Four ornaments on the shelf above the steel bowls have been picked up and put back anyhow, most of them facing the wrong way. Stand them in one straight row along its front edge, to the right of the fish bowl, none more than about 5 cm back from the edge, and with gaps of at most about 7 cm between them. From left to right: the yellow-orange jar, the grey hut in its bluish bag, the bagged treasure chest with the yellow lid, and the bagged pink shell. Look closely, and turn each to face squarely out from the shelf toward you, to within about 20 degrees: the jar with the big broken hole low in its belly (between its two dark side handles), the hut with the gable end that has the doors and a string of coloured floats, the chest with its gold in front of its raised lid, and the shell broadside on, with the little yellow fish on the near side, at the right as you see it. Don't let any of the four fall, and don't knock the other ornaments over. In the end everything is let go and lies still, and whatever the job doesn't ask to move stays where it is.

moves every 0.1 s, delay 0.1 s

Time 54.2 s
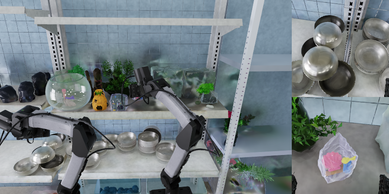C522 R494596508482540590598500519080 L373632461488555583599496516094

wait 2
R493509507500495501500
R486516515500489502500
R484524525502487502500
R483523529505485502500
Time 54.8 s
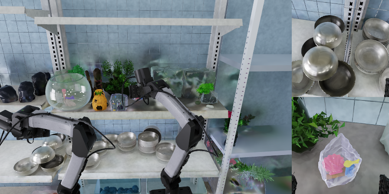C522 R492602513479541589597500523080 L373632461488555583599496516094

R485514525507487503500
R488504520509489504500
R493496514510493503500
R499496511509496502500
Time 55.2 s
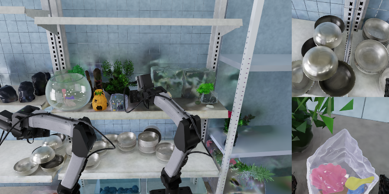C522 R490609521471538588595500531080 L373632461488555583599496516094

R501494505506498502495
R501493501505499502495
R499493498503499502490
R500496497502499501490
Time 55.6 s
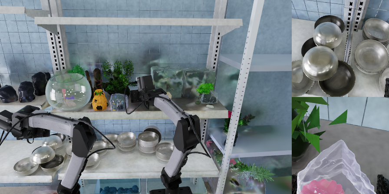C522 R490608524471534589595499532073 L373632461488555583599496516094

R500498496502499501490
R500498496501499501490
R500498496501499501490
R500499497501499500490
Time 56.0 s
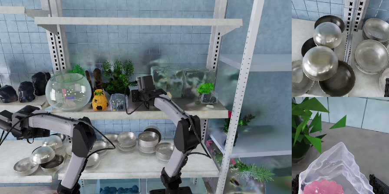C522 R491607523470533590595500532058 L373632461488555583599496516094

R499501499500499500490
R499502500500500500490
R499502500499500500490
R499502500499500500495
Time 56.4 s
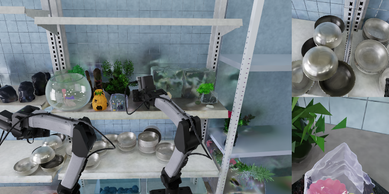C522 R491607523469532590595500532051 L373632461488555583599496516094

R500502500499500500495
R500501500499500500495
R500502500499500500505
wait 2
R504498496500503499500
R509495492500506498500
R514492481500508498500
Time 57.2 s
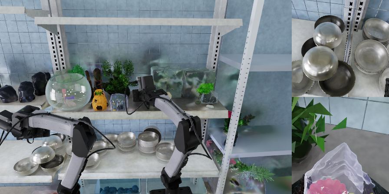C522 R491607523470532590595500532051 L373632461488555583599496516094

R518489469500510497500
R527484456500513498500
R535479449501516498500
R547469453503521500500
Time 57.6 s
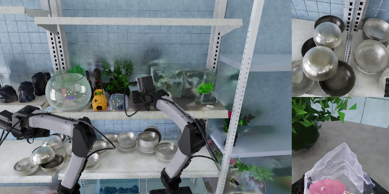C522 R492604511474533591596497529051 L373632461488555583599496516094

R555462459504526501500
R558482469502528500500
R555507474499528499500
R548527480496525497500
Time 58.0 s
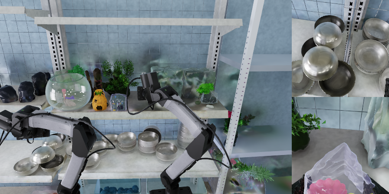C522 R504595499488527596599501512051 L373632461488555583599496516094

R540532484496522496500
R530529490497517496500
R523524492498513497500
R517517495498509498500
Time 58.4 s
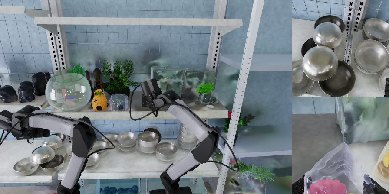C522 R511603495501531595600500499051 L373632461488555583599496516094

R512512496499506498500
R510508497499505498500
R509507498499505497500
R509504498500504497500
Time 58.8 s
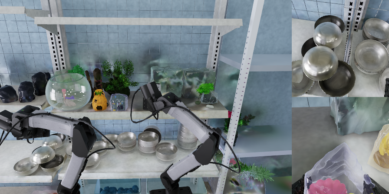C522 R512606495502532595600502497051 L373632461488555583599496516094

R509504498500504497500
R509504498500504496500
R508502499500504497500
R507502499500504497500
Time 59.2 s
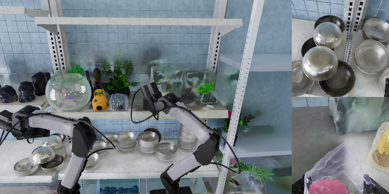C522 R513606495503532595600501496051 L373632461488555583599496516094

R506503499499503497500
R504502499
R502502500
hold
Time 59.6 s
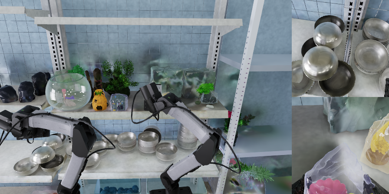C522 R514607494507532594600499494051 L373632461488555583599496516094

hold
hold
hold
R499499500501500501530
R499499500501500501530
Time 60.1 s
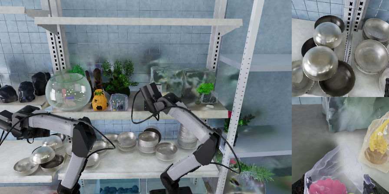C522 R515607494507532594600499493062 L373632461488555583599496516094

R499499500501500501518
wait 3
R499494500
R500489499
R496480497499497501500
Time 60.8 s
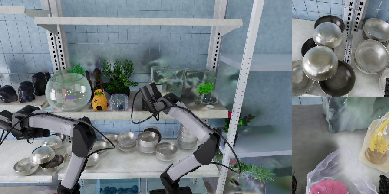C522 R514606494507532595600499493080 L373632461488555583599496516094

R493474495497494502500
R492474496493489502500
R493481498489485502500
R496489500487481500500
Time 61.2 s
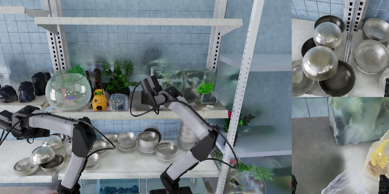C522 R513596494501533594600504498080 L373632461488555583599496516094

R498494502488479498500
R496498500490476497495
R494497499492473497495
R493496497494473498490
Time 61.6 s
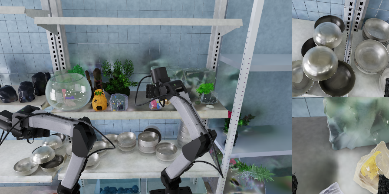C522 R519593497493541591600504506076 L373632461488555583599496516094

R493494496496473499491
R492495494497472499494
R493495493498472500500
R494495493500472500500
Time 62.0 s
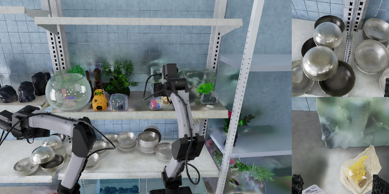C522 R525593498485546587599503515068 L373632461488555583599496516094

R494494493501472501500
R495494493502474501500
R495494493504476501500
R497498493503481499500
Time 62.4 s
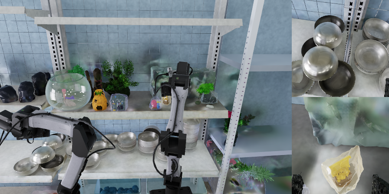C522 R532594500475549584596504526068 L373632461488555583599496516094

R500500493502485498500
R495496493503488498500
R491494493503489500500
R487493493503490501500
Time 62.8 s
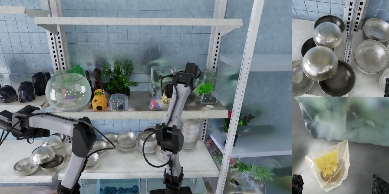C522 R535596500472551582595501532068 L373632461488555583599496516094

R488492494504492502500
R489492495503493502500
R490493496503494502500
R491493496503494502500
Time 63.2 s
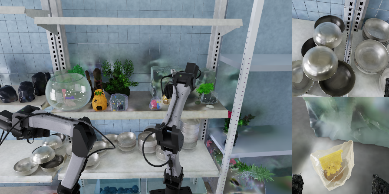C522 R534595499470550581594500535068 L373632461488555583599496516094

R493495497502496502500
R495497498501497502500
R497498499
hold
